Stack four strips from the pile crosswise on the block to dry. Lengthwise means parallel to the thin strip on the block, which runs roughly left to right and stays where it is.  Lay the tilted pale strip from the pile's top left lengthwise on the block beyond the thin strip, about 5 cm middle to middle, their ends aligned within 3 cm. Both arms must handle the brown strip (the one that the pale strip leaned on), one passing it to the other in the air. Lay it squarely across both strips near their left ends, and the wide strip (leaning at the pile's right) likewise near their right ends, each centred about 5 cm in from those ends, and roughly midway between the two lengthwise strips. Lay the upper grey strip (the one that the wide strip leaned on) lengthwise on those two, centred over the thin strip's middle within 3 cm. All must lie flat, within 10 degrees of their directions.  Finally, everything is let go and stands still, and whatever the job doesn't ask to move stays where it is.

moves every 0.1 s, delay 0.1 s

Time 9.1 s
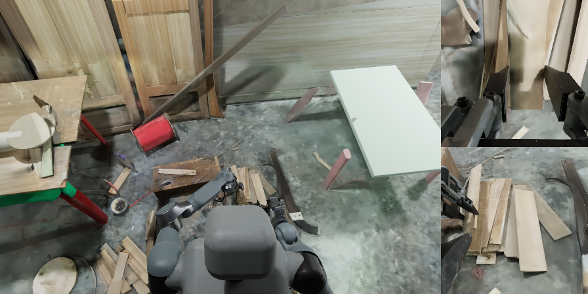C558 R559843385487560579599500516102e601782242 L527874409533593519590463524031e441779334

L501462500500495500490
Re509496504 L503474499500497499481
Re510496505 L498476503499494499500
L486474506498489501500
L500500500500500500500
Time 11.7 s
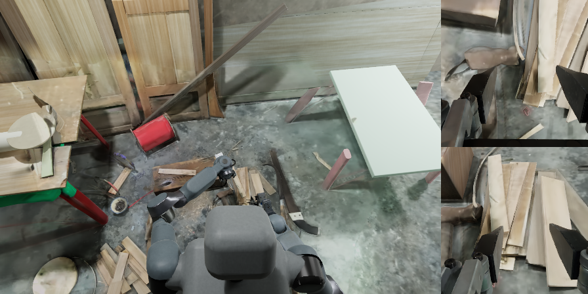C558 R545859395481566572597500526046e600790261 L507851417510597520593484534056e433769341

R482522512497497499500 L478492508499501507500e494480514
R485518509498497500500 L480492509500500507500
R489515508498498499500e499502519 L484494506500500505500
R492512506e502501517 L489497503500500504500
R492509505499498499500 L490497503499500504500e497486509
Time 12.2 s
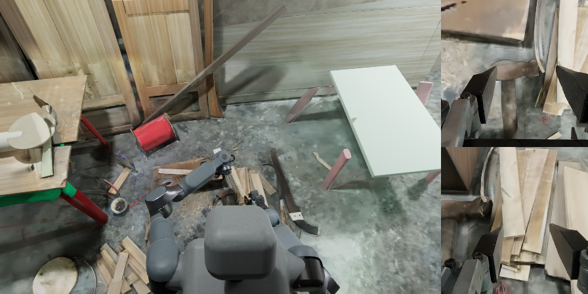C558 R537868400478569569595500530046e596793271 L499846420500598520594493533056e432762346

R494509503 L492498502499501503500e496483510
R495507503499499500500 L490496506501501503500
R494506502499499500500 L491498503
R495506503499499500500 L494499502500500502500
R495506503e502499511 L494498502e499488507
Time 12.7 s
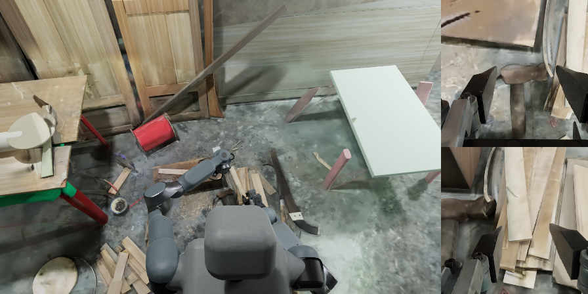C558 R534871402477571567595500532046e596794275 L495845422496598520595497532056e431758348

R496506502499499499500e504498511 L495498502500500502500e499486508
R498504501 L494498503
R499502500 L497500501
hold
hold
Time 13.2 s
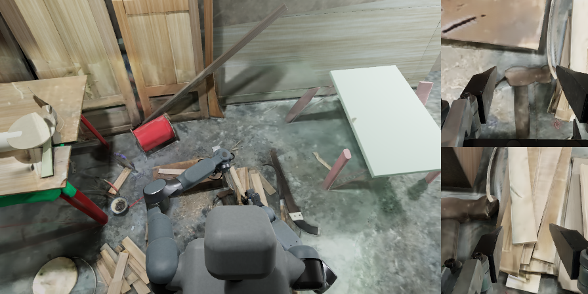C558 R533873403477571566594500533046e596794279 L494845422494598520595499532056e430754350

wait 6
R498510504499499500500
R496520509
R498523509
R499522505499500499500
R500520502
R499516502
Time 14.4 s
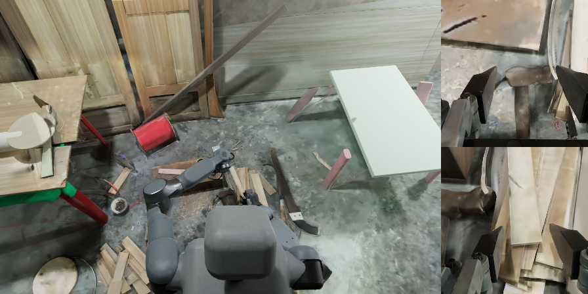C558 R531882406477572565594500534046e593795283 L494845422494598520595499532056e430754350

R501510501
R501503501e503499504
R500499501500500500460
R500499501500499500460
R500500500500500500466
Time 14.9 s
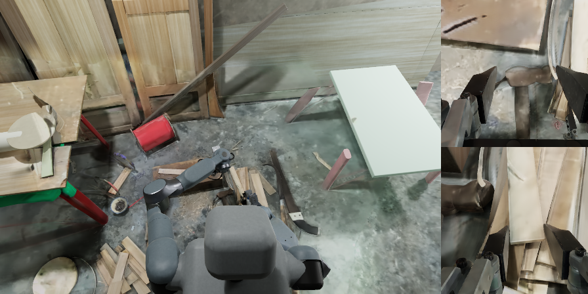C558 R531885406477573565594500534033e592795285 L494845422494598520595499532056e430754350

R501500501500500500469
R500490500500500500469
R500479500500500500469
R498465501
R497458501
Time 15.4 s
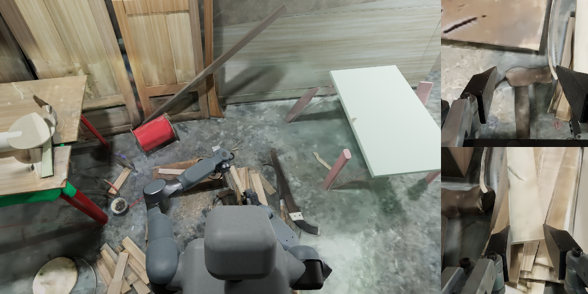C558 R532880406477573564594500534031e594795284 L494845422494598520595499532056e430754350

R487455499
R478456496e505498499
R469466492501500502490e499500501
R466475491502500501490
R466481490
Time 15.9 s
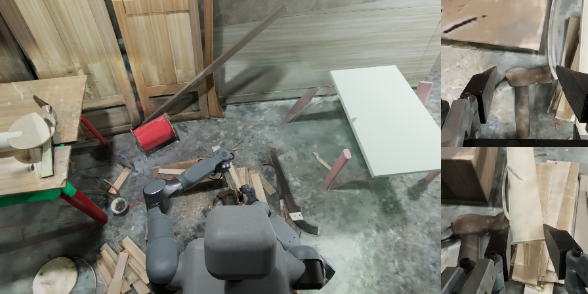C558 R524862404478573565595499533031e595794283 L494845422494598520595499532056e430754350

R466485488
R471487490501501501490e494502507
R473489491e498500511
R478490494
R486492497
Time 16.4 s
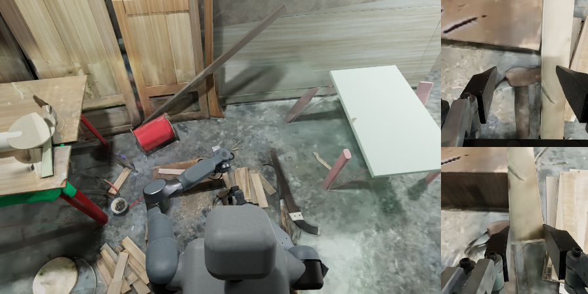C558 R511856400479572566595500531031e591796284 L494845422494598520595499532056e430754350

R488494497
R489495497e505497514
R488495497e508495518
R492494499
R491495498
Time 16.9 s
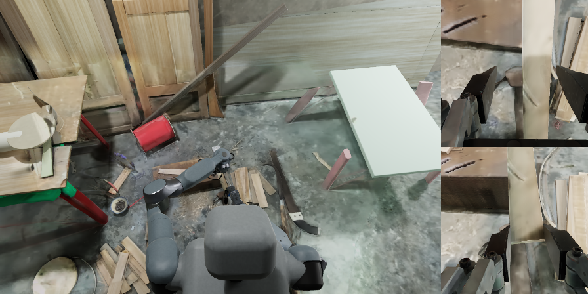C558 R505853399478572566595500531031e591796289 L494845422494598520595499532056e430754350

R491496497500501500490e503497512
R491496497e505495516
R492495499
R495497500
R497499500e503498504
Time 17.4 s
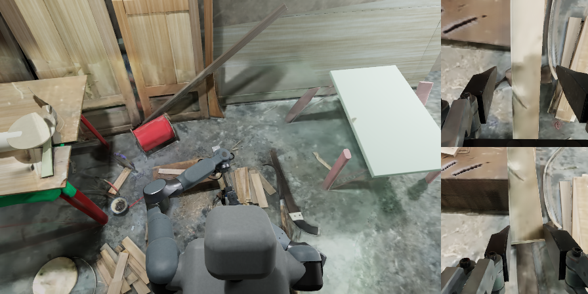C558 R502852398479572566595500530031e591795293 L494845422494598520595499532056e430754350

Re503498504
hold
hold
hold
L500507499500500500493
L500513498500500500493
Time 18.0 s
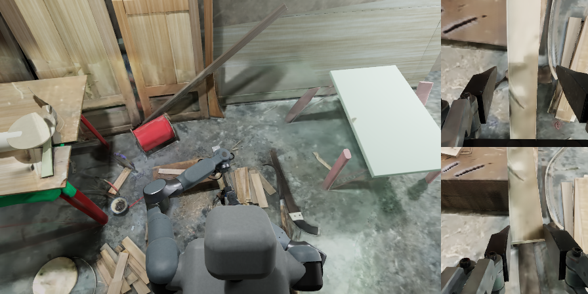C558 R501852398479572566595500530031e592794294 L493845422494598520595499532055e430755350

Re509494511 L500517496499500500495
Re511492514 L501518496
L501511498
L501505497e499497501
L502501499500500499460e499494503
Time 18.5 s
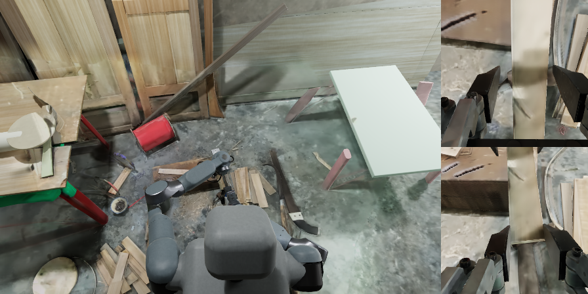C558 R501851398479571567595500531031e593793297 L493851422493598519595500532050e431756349

L501499501501500500460
L502499501501500500463
R502500500e507495508 L501500500500500500469
R502500499500500500518e508494510 L501500500500500500469
R501500500500500500518 L500500500500500500469
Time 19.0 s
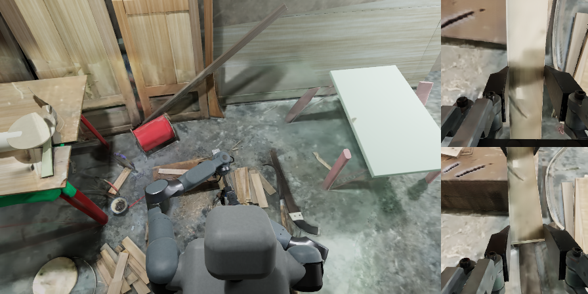C558 R501851398479572566595500530032e595792299 L493851421494598519595500532032e431755350

R502495495500500500516
R503489490500500500506
R508487487e518489506 L492501504501496499490e495494502
R512487486498501501500e522486508 L484502508502491498490e491494500
R521491492496501499500 L473503513502487498490
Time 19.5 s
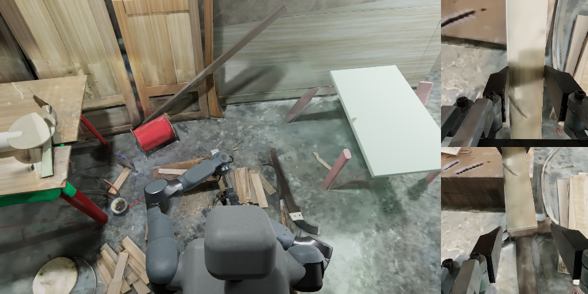C558 R504848394480572566596500530048e599789299 L491851422494598520593498537032e430754350

R525495497495502499500 L471504513502485498490
R530500505494504499500 L468505514503483497490
R529505508493504499500e518483517 L469506514503483497490
R518503507496503499500e515482521 L481505508501490498490
R515507514497503498500 L481504508501490497490
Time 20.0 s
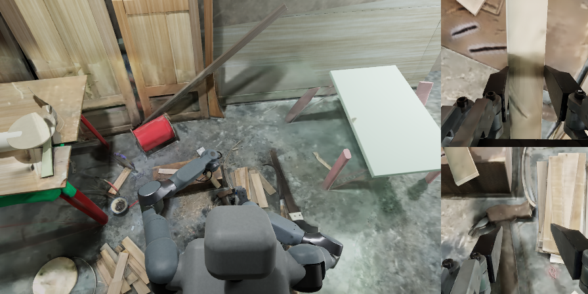C558 R517848393484579559597501525048e607784302 L476853429492597522580493560032e424754348

R511515515493503499500 L475505512502485497490
R511510513495503499500e502489521 L477504509502489499490
R507510517497503499500e500487526 L480505508502490498490
R506517520495502498500 L476505512502486497490
R506512516496502498500 L479504508501489498490
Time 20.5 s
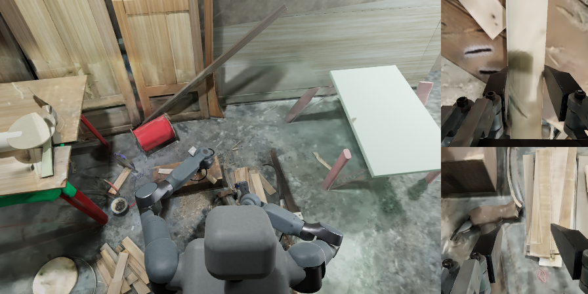C558 R521854400487584552598501521048e607780312 L466854435491597524565488575032e422756346

R506512517496503499500 L478504509502489498490e498507495
R504517520495503499500e491488529 L475506512503486497490
R505511516497503499500e497484528 L480505508501489498490
R507511519497502497500 L479504508501489498490
R506518520494503498500 L475505512502485497490
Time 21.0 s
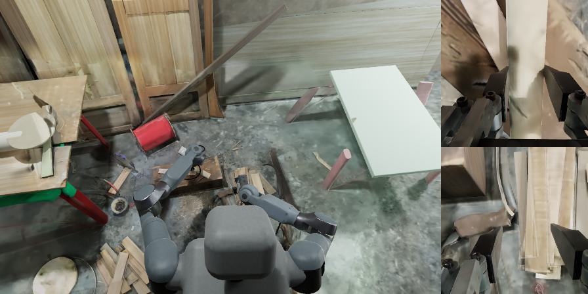C558 R522861408490588546598501518048e603777322 L454856440489596525548483586032e421757345

R506512516496503499500 L479504509502489498490
R508511518497503498500e492486523 L479505508502489498490
R505515519495503499500e488484528 L477505511502487497490
R507510519498503498500 L478505508501490498490
R509509515498503498500 L482503507501491499490
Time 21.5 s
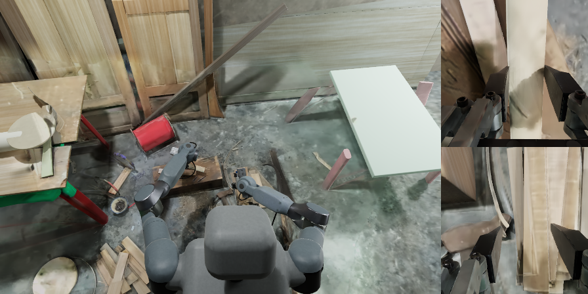C558 R522868415493592539599502515048e597774331 L444858445488596526529479593032e422758345

R505510511497502498500e491488518 L486502509502491498490
R505507513498502499500e492485520 L486501509502492498490e506504500
R507505513499502498500 L486501507501493499490
R507503508 L495503502500495498490
R504502505 L495503502501497499490
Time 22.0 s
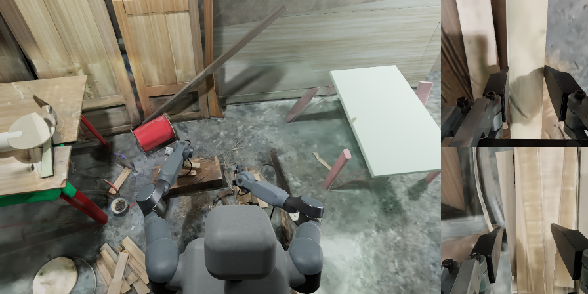C558 R524873421496593535599500512048e592770337 L436859449486596526514476596032e425759346

R505502505499501499500e499487513 L494501504501497499490
R504503506e498484515 L493502502501496499490
R505500509500501499500 L494501504501496499490
R506502507 L495501504501496499490
R506502506 L495501504501497499490
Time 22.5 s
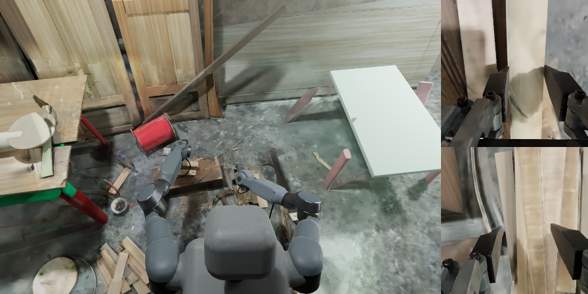C558 R524874423496594534599500511048e590767341 L432859450485595526508475597032e426759346

R505501504e498491508 L497500503
R504499503e499491508
R505498504 L501499502
R504498503 L501499502
R504498503 L502499501
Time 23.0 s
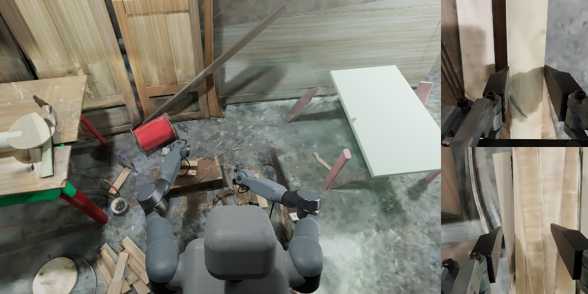C558 R525875423496594533599500511048e589765343 L431860451485595526506474597032e427759346

R503499502 L502500501
R503500501
R502500500
hold
hold
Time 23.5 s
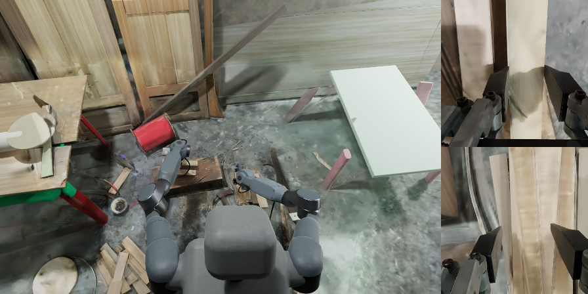C558 R526875424497594534599500510048e589765343 L431860451486595526506474596032e427759347

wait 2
R499510504 L496508501
R499521509 L492515503
R501525508 L490518502
R504525504 L490517501499498501490
R503521502e484501504 L492515500
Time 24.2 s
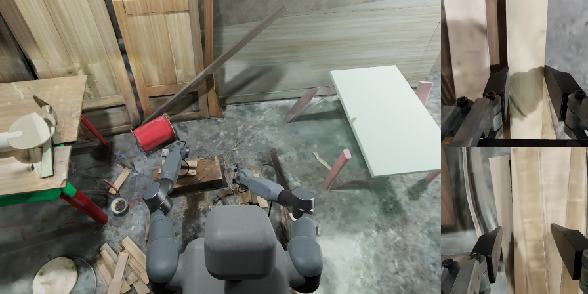C558 R525882427496594534599500511048e584766344 L430865452486595527506474596032e433759349

R502519501e485500504 L494512499
R503510502 L493506498
R503503501 L494502498
R501501501499500499460 L496500501500500501514
R500501500499500499460 L498499503500500501511
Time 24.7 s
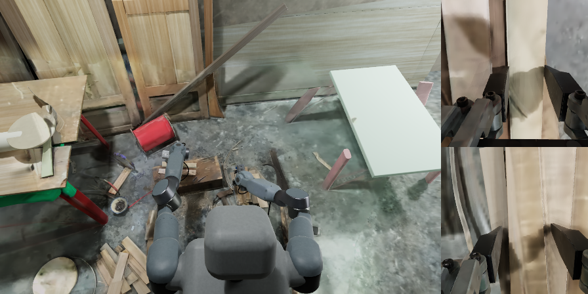C558 R525887427497594533599500510043e580767345 L429869452486595526505474597032e441757351

R499500501500500500462 L498499502500500501508
R499500500500500500468 L497500499
R501488499500500500468 L497487496
R502475499500500500468 L501473494
R495461503 L516467486502506502519e431516468
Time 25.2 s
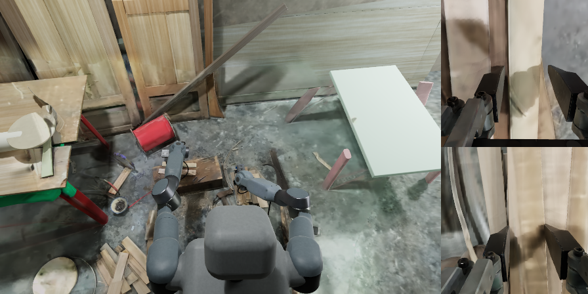C558 R526885427498594533600499510033e581766346 L426866452483595525503475597041e438757350

R486455503500501501490 L535469481504512503519
R476459503501502502490 L540482475504514503513
R473465503501503501490e495487510 L532491474504514505500
R475472502500503501490e491487511 L527497474503513506500
R473472504501503501490 L525498473503512506500
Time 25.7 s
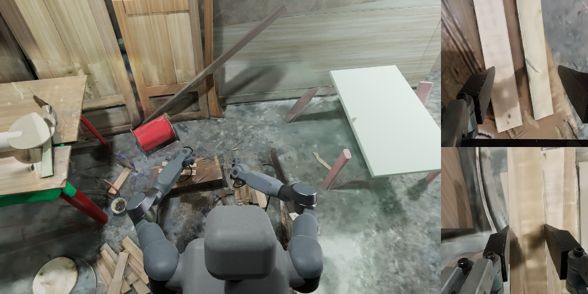C558 R521868427499594533600499505033e586761348 L435855443481592533519470594059e414762338

R475473503500504500490 L525497473503512506500
R472473502500504501490 L524498472502512505500
R474475504501503501490 L525497471502512506500e489507483
R478478503500503501490 L525496469503513507500e489508483
R482482502500503501490 L525498472503511504500
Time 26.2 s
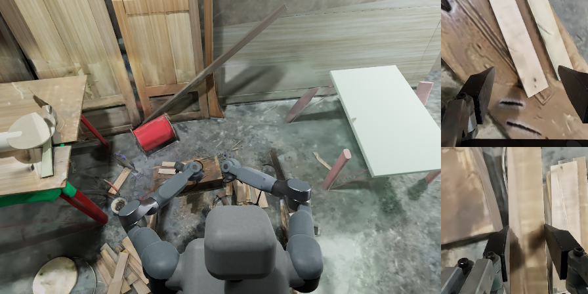C558 R508855428501594533600499498033e579757352 L446852430478587544544468584059e406764330

R490490503 L523498473503511505500
R497497501e498492505 L524497472503513507500
Re499492505 L524499474502511505500
R501498503 L524498476502511506500
L526497476503513508500
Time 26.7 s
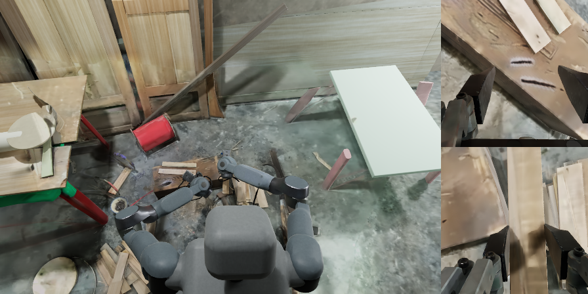C558 R505851429501594533600500496033e576755354 L457850418479581554562469572059e403765325

L522499480502510505500e501507494
L524498483503511505500e503508494
L528497482504514507500
L524501483501510505500
L523501485501510505500
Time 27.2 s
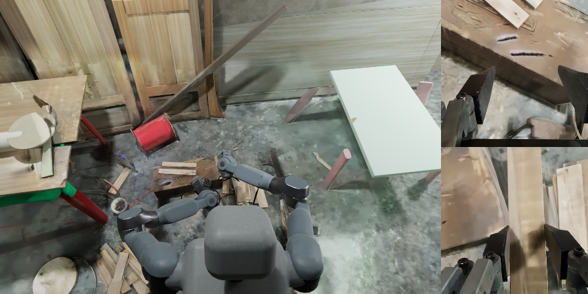C558 R505851429501594533600500496033e576755354 L468848410482575564579473555059e404767325

Re499494503 L527497488504513508500
Re499493504 L536497486505516509500
L537497489505517509500
L535498492504516509500e513508504
L535498494504516509500e514509503
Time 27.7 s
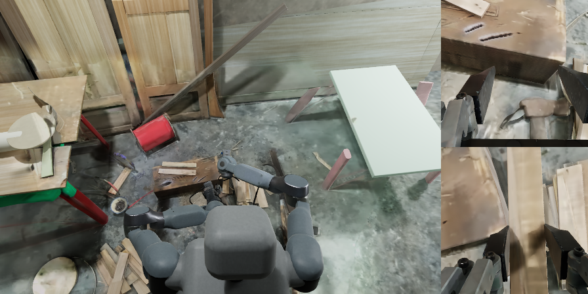C558 R505851429501594533600500496033e576753355 L483846406489567574594482530059e408768328

L520501494502509505500
L515502496502507505500
L519500499503509506500
L521500498502509505500
L512500500502506503500
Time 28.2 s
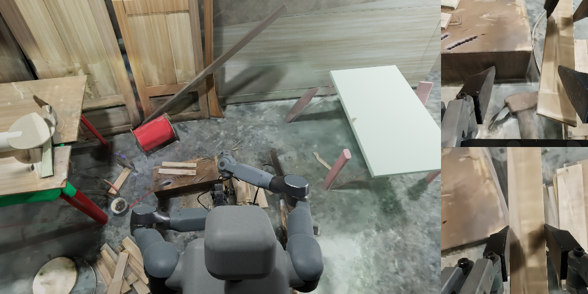C558 R505851429501594533600500496033e576753355 L496845404496562579599491512059e414771329

L509500500502505503500
L509500500501505503500
L510499500501504503500e505505498
L508499500502503503500e504506497
L507502498501503502500
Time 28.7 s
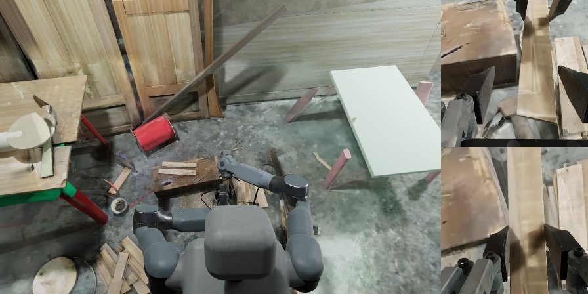C558 R505851429501594533600500496033e576753355 L501845405500559581600496502059e416771331

Re499495503 L506502498501503502500
Re499495503 L507501499501503502500
L506500500501503502500
L502499500
L500500500
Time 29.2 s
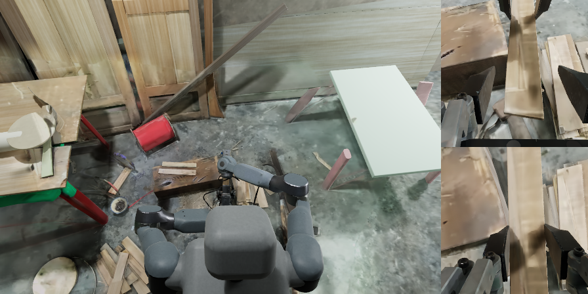C558 R505851429501594533600500496033e576752356 L504845404503558582600499498059e417772331

hold
hold
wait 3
L500506504500500500492
L500512508499501500492
L498516510499501500494
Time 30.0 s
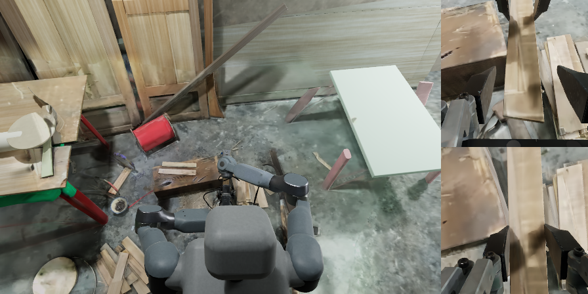C558 R505851429501594533600500496033e576752356 L505846405503558582600499497055e418772331

L497515511
L498509507
L499504501
L500502499500500500460
L501502499500500500460
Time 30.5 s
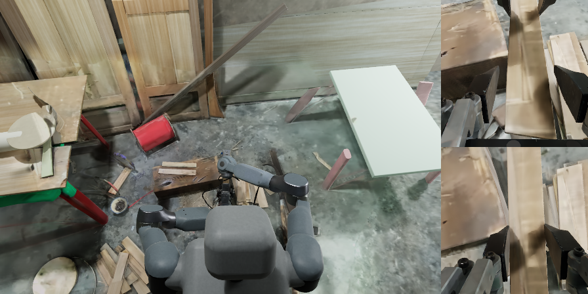C558 R505851429501594533600500496033e576752356 L504850409504558581600500496046e419772332

L501502498500500499460
L500502498500500499466
R500500500500500500519 L500501498500500500466
R500500500500500500519 L500501498499500500466
R500491496500500500516
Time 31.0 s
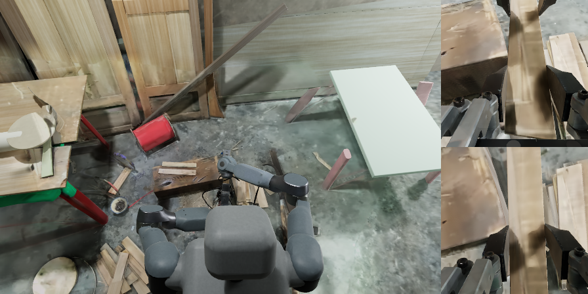C558 R505851429501594533600500496039e577751356 L504851409504558581600499496035e419772331

R500481493500500500506
R511480493501498502500 L491500503
R523485494501496505500 L482501506
R535496495500496506500 L471502509e479496488
R534501496500496506500 L468501510e476495486
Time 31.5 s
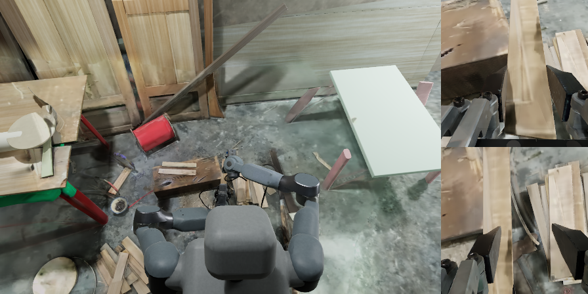C558 R512845427496594534600505499050e588749354 L499852410504558581600499495035e415771330

R523503496500497504500 L476502506500500499490
R519507494500498503527 L477502506
R518511492500497504527 L472502507
R527514492500497503519 L462503510
R518510494499498501506 L477500508
